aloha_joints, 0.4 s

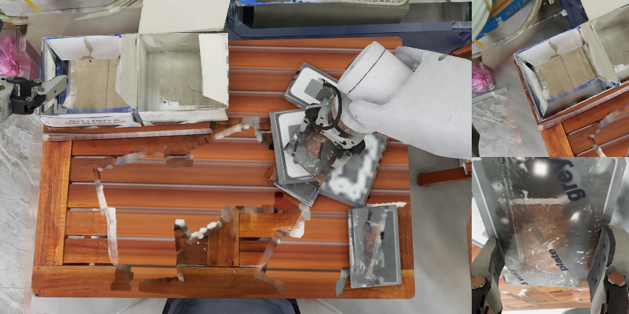R joints 0 -74 -51 -73 101 37 14, 427 -97 37, -4 18 -98, -55 -82 -13, 70. L joints 100 -71 -108 -117 56 -23 -61, 455 339 249, 78 -23 -59, -29 -96 -1, 126. Camera 166 31 988, 23 2 -97, 7 -100 0
[1.745, -1.244, -1.889, -2.049, 0.976, -0.401, -1.066, 1.00, -0.007, -1.295, -0.892, -1.268, 1.764, 0.652, 0.237, 0.56]

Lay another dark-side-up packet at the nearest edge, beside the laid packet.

[1.745, -1.244, -1.889, -2.049, 0.976, -0.401, -1.066, 1.00, 0.020, -1.282, -0.886, -1.300, 1.770, 0.666, 0.231, 0.23]
